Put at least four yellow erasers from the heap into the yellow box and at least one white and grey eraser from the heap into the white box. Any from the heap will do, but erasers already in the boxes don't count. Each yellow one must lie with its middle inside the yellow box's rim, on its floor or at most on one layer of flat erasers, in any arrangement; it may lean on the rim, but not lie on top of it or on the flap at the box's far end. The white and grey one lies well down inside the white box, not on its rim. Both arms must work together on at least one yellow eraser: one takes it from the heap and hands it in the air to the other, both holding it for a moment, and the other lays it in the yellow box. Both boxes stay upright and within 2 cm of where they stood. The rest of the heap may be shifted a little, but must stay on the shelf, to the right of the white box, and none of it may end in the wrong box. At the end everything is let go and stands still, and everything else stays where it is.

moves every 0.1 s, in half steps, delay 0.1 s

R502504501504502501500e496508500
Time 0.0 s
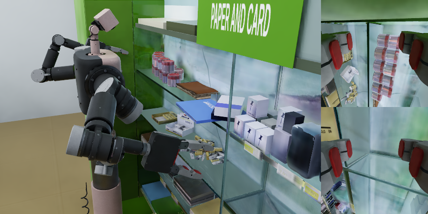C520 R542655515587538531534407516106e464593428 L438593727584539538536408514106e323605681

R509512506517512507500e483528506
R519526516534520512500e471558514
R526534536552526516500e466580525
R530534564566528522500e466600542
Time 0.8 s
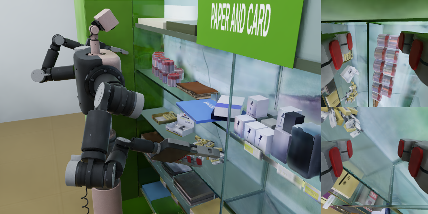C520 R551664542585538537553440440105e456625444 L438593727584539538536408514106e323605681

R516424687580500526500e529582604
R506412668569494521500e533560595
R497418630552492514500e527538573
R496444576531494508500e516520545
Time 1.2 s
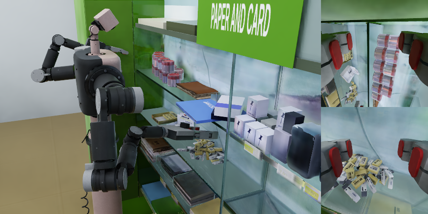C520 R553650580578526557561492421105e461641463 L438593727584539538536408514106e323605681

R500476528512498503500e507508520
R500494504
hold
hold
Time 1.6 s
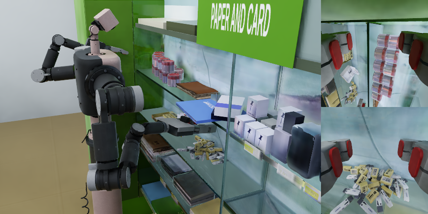C520 R553645586576523561562500422105e464643468 L438593727584539538536408514106e323605681

hold
R499498508501498498500e504500500
R495500524501490496500e518494488
R486508540502480494500e532484470
R478522543500472494500e540476458
R474542537496470499500e545468453
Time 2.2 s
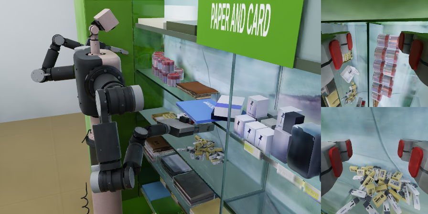C520 R550647593569520570571501430105e468641464 L438593727584539538536408514106e323605681

R474558522492470503500e546464456
R479566504490474504500e539462457
R486560492490482504500e530468467
R493538491492490503500e516480481
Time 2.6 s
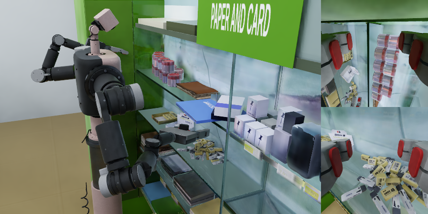C520 R544659597552525581584500446105e476634455 L438593727584539538536408514106e323605681

R500514494e505492493
hold
hold
hold
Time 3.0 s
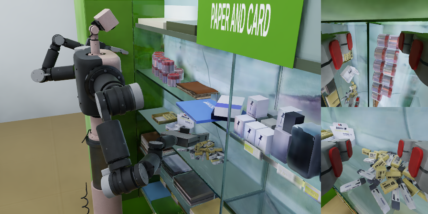C520 R544663596549528582586500449105e478632453 L438593727584539538536408514106e323605681

hold
R501508496503498499460
R506518491503496499460
R510526487503496499477
R511522489503496497484e370560571
R512528486504500500509
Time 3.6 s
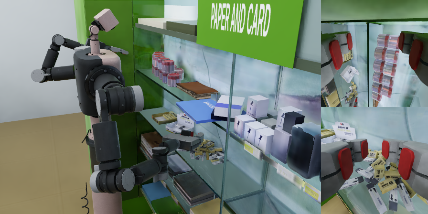C520 R544666595546526585588498453042e464638458 L438593727584539538536408514106e323605681

R509522488506498500500
R505522493
R504524495
R502520501
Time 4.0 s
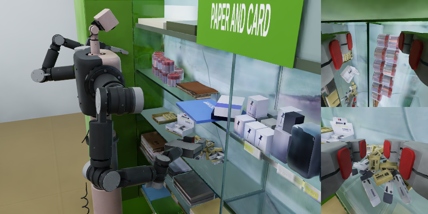C520 R546671593545523586589498454045e451644468 L438593727584539538536408514106e323605681

R502518501
R499514502
R499510502
R500504500500500500482
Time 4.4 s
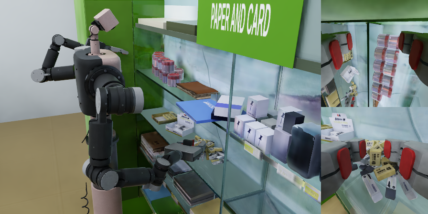C520 R546674593545523586589499454044e450645471 L438593727584539538536408514106e323605681

R500502500500500500483
hold
hold
hold
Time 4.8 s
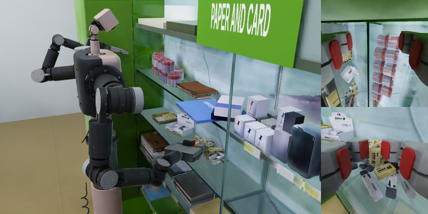C520 R546675593545523586589499454025e449645472 L438593727584539538536408514106e323605681

hold
R500488500
R500478500
R500476500
R500478500
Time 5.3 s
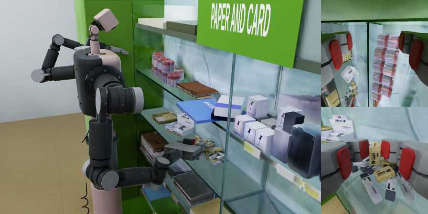C520 R546672593545523586588499453025e450644470 L438593727584539538536408514106e323605681

R498478499503500499500
R498476499503500497500
R501476498503500497500
R500478500503500497500
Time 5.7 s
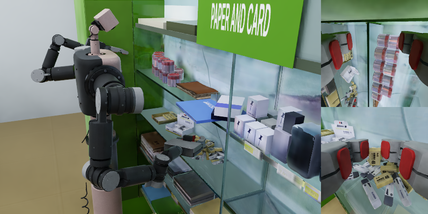C520 R546668593546521586588499453025e451644468 L438593727584539538536408514106e323605681

R500476500505500498500
R500476500
R502488501e508496490
hold
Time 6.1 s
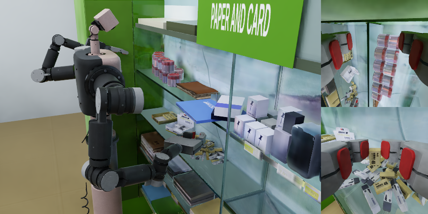C520 R546662593546518587588499453025e450644468 L438593727584539538536408514106e323605681

hold
hold
hold
R499498504502500501500e502500501
R495492513506498507500e511500500
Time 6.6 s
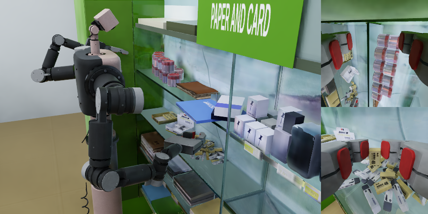C520 R546662593546518587589500453025e451643467 L438593727584539538536408514106e323605681

R491484527509498514500e524502499
R489478539510496519500e534502496
R482478545513494522500e543500496
R479478548516496526500e545498494
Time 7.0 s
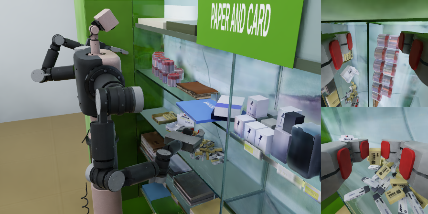C520 R544659599542517589589514456025e457644467 L438593727584539538536408514106e323605681

R474482550513496531500e549496496
R470488548513496533500e553494497
R470494542511496532500e552492495
R470502538508496533500e549490496
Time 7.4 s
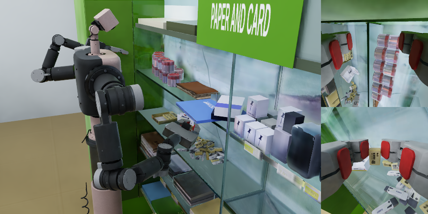C520 R538655610535517592583541461025e467642466 L438593727584539538536408514106e323605681

R475506529507498531500e544490498
R478510522504498527500e538490498
R483512517504500523500e531490497
R490510509502502516500e520492497
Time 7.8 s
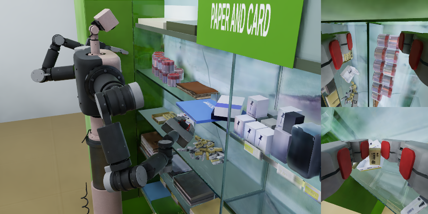C520 R533657615530519593572560464025e476641465 L438593727584539538536408514106e323605681

R490510504499500513500e516494498
R497504503e506498500
Re494504504
hold
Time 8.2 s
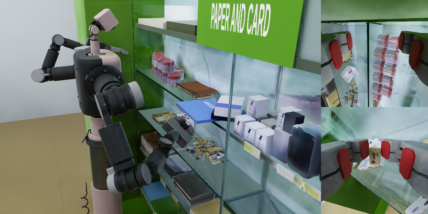C520 R533658617529521593568564464025e480639464 L438593727584539538536408514106e323605681

hold
hold
hold
hold
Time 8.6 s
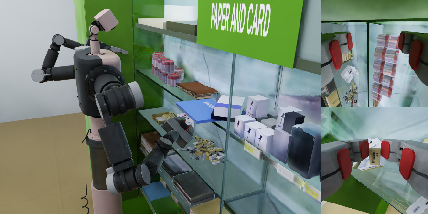C520 R533658617529521593567565464025e479639465 L438593727584539538536408514106e323605681

hold
L498500499501500503500e497494501
L498496495507504509500e493476501
L496492488513508516500e488454504
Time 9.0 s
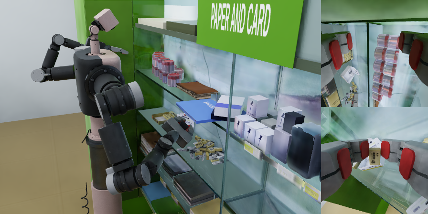C520 R532658617529521593567565464025e479639465 L438593727584539538538408513106e322603681

L495492481517512522500e484432507
L500488474521518528500e487414512
L506486464524522531500e493396519
L514486454525528534500e502388522
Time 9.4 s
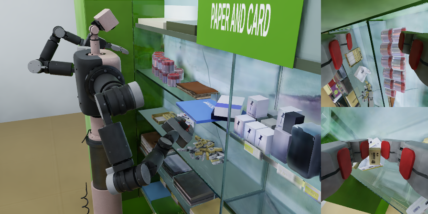C520 R532658617529521593567565464025e479639465 L437591723581547536551414498106e320591682

L522486444523532535500e513380527
L530490436519536533500e526382532
L535494430518540531500e535392536
L534498425513540527500e543404537
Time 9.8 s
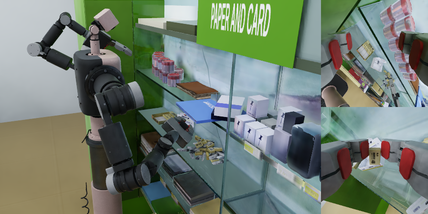C520 R532658617529521593567565464025e479639465 L442588712575561527566432469106e322566688

L533498427510538523500e548416536
L529500432505534519500e549430533
L523502442502530516500e545446529
L517500457502522512500e534464522
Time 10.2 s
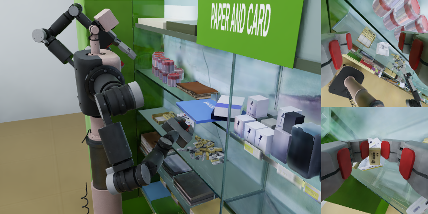C520 R532658617529521593567565464025e479639465 L449587696569572512565447445106e332548695

L510500474500512506500e521480513
L504500489e507494505
hold
hold
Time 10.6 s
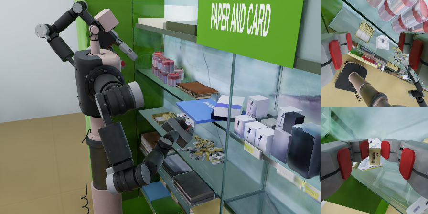C520 R532658617529521593567565464025e479639465 L451587690566575505561451438106e337542698

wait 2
L500508504504500501500e504496501
L508528518512498509500e515482500
L515552532521498517500e536460497
L520572540532500522500e553446497
L525582545542506525500e572436498
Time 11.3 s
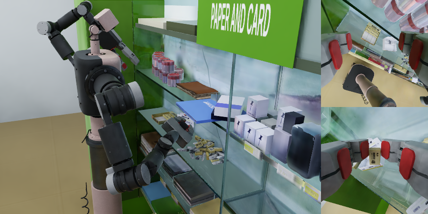C520 R532658617529521593567565464025e479639465 L454595695559579515565464433106e343537698

L529584540548514526500e593432498
L540584524549526524500e608436500
L550582498546540520500e618446500
L555584466540548518500e627458499
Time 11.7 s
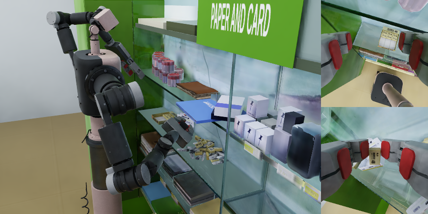C520 R532658617529521593567565464025e479639465 L462613702550579536557501418106e363524698

L553584431530556516500e628472497
L544586401520560514500e620486501
L528580386509556510500e608498500
L514568385503552508500e589506499
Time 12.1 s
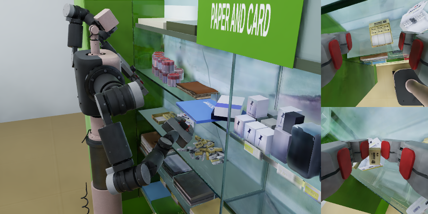C520 R532658617529521593567565464025e479639465 L473630686556577530519523405106e388519698

L503552406500538506500e565508498
L498530441499522504500e539506499
L498512478499508502500e513502501
L500502496
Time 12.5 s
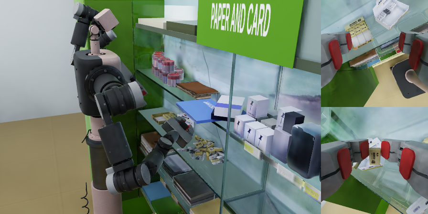C520 R532658617529521593567565464025e479639465 L474639669559579516495524403106e400520698

hold
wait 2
L505500498e504502501
L522504494499502497500e518504499
L542508487498502495500e536508495
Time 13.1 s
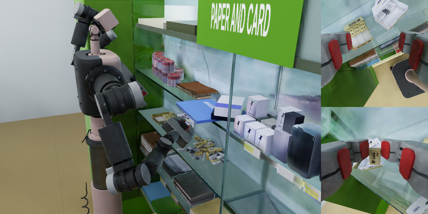C520 R532658617529521593567565464025e479639465 L475639669559579516494524403106e402520697

L556514479498504495500e554512489
L568522469496506494500e566518485
L577528458494508493500e576526481
L582536445494512493500e584536478
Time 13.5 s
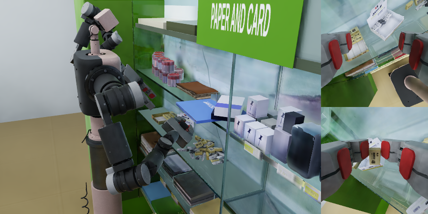C520 R532658617529521593567565464025e479639465 L489642663564576511492522403106e414523694

L581542431495514491500e587544472
L573548419492514493500e584552469
L564552409490516494500e576556472
L554550403488518493500e568560471
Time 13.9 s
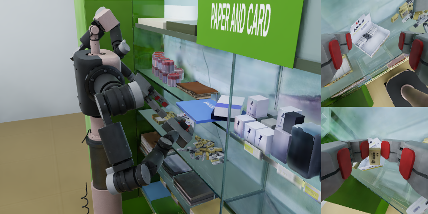C520 R532658617529521593567565464025e479639465 L507651648570572500483517403106e431533689

L540546400488518493500e557558471
L529540406490516494500e548554472
L518534417489514496500e535546477
L509524435490512498500e524534484
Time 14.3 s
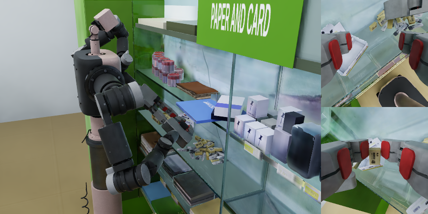C520 R532658617529521593567565464025e479639465 L516660627573567485472509405106e443544683

L502514462496506499500e513520490
L501506487e505508493
hold
hold
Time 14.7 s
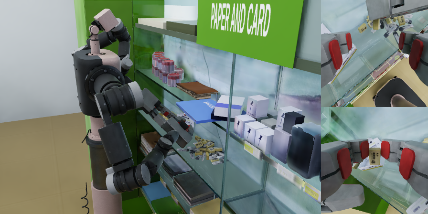C520 R532658617529521593567565464025e479639465 L517662620573566480468507405106e446549681

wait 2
L509504499493512497460
L517508496487522495460
L512506503493512497467e496498522
L511506504493510495473e496496509
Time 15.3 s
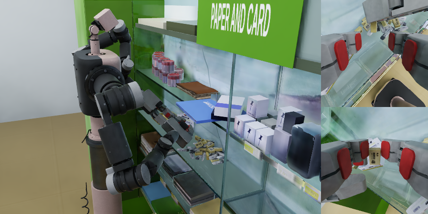C520 R532658617529521593567565464025e479639465 L519663619572563470460502408047e446551688

L514506497491518494508
L510510502493514497500
L512508503494508498500
L510508497494508498500e503508510
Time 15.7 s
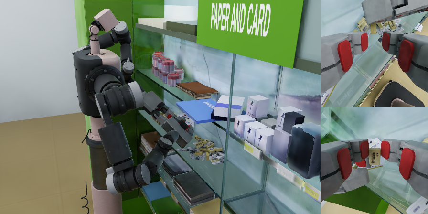C520 R532658617529521593567565464025e479639465 L521664618570558459450499413037e446553694

L510504497497508497500e502504501
L509506499499508497500
L507504499
L507504499e504496484
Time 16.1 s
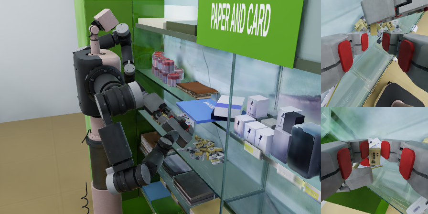C520 R532658617529521593567565464025e479639465 L524665618569556454446497416037e446555696

L506504496e505494476
L506504496
L505502498
L505502498
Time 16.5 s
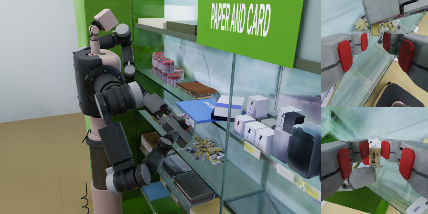C520 R532658617529521593567565464025e479639465 L525666617569556454446497416039e447555694

L505502498498502499500
Le503492477
L503502499e503486467
L501502496
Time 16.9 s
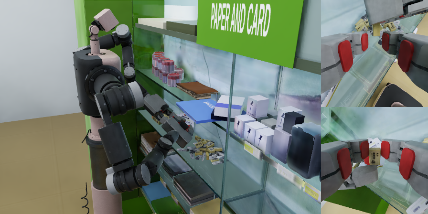C520 R532658617529521593567565464025e479639465 L526667617569555453446496416036e448555692

L503502499
L503502497
L503502497e503496482
L503502497e501494481
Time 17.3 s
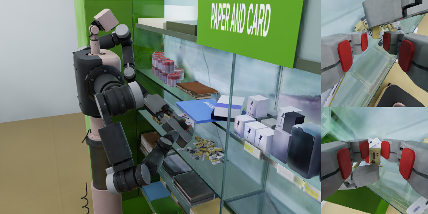C520 R532658617529521593567565464025e479639465 L527667616569555453445496416039e448554690

L501504496
L504502500
L504502500
hold
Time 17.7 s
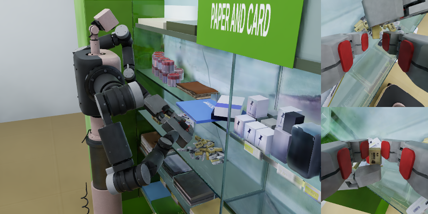C520 R532658617529521593567565464025e479639465 L528667616569555453445497416036e448554688

L500500500500500500482
L500500500500500500482
Le499496491
hold
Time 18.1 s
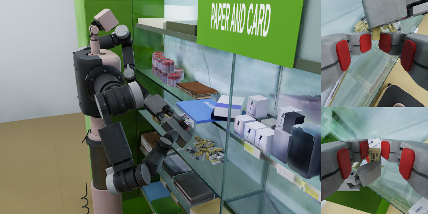C520 R532657617529521593567565465025e479639465 L528667616569555453445496416014e448554687

hold
hold
hold
hold
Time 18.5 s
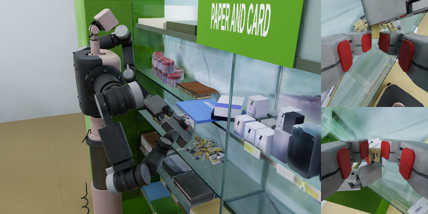C520 R532657617529521593567565465025e479639465 L527668616568555453445496416016e449554687

hold
hold
hold
R498498499502500501537
R499500497500500500537
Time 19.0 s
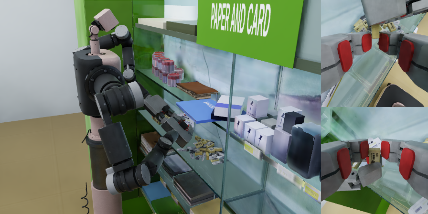C520 R532657617529521593567565465038e479639465 L527668616568555453445496416016e449554687

R501500498500500500510
L502498501
R504494491 L511492504
R507488481 L519486507
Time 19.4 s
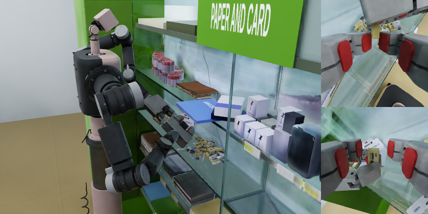C520 R532657616529521593567565465061e479639464 L528667616568555453445496416016e448554686

R505490487 L513490505
R503490486500500500540 L513490505
R506486481500500500540 L519486507
R505492487500500500519 L515490506
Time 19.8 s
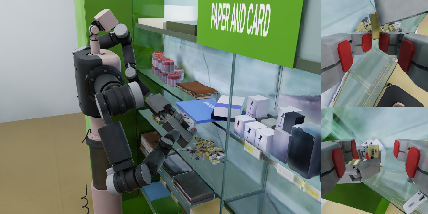C520 R533655613529521593567565465094e480637461 L531665616568556452445496417016e448552687

R505492487500500500508 L513490505
R507486481 L519486507e494488493
R505492487 L515490506
R501498496 L505498504
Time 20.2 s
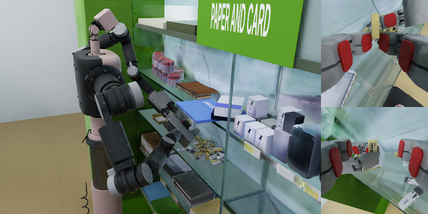C520 R535653610529521593567565464106e481635458 L535662619569555453446496416016e447550687

hold
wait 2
L486506514500496504500e493486491
L452524554503484520500e479460477
L415542610504468534500e461434463
